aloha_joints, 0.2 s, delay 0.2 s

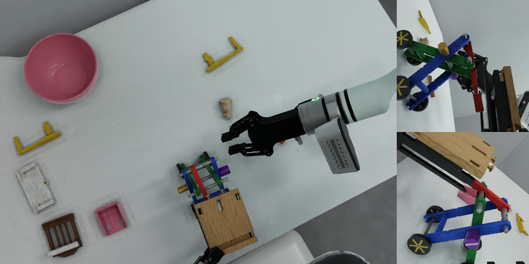R joints 19 90 -136 -49 150 57 188, 306 -106 98, 24 86 -45, 77 11 63, 24. L joints 13 -106 145 50 15 70 -93, 147 20 138, 41 -91 -6, -15 -13 98, 34. Camera 171 35 949, 21 -11 -97, -47 -88 0
[0.225, -1.848, 2.532, 0.875, 0.268, 1.222, -1.618, 0.54, 0.333, 1.569, -2.365, -0.860, 2.613, 1.003, 3.273, 0.39]

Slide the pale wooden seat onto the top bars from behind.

[0.182, -1.979, 2.535, 0.588, 0.209, 1.403, -1.694, 0.00, 0.323, 1.611, -2.360, -0.790, 2.634, 1.029, 3.273, 0.40]
